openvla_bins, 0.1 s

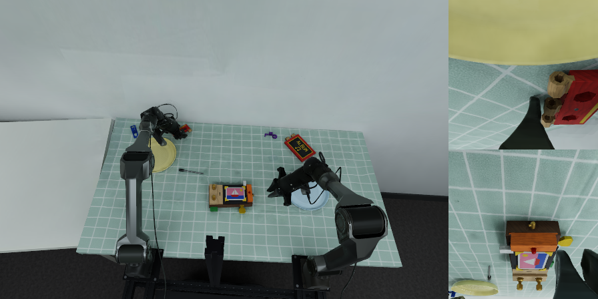R 179 165 988, -52 48 71, 5 84 -53, 15. L -206 -86 1235, 38 22 90, -58 -70 42, 61. Camera 1025, 3 -53 -85

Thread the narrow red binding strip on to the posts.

128 128 128 128 128 128 40 128 128 128 128 128 128 148
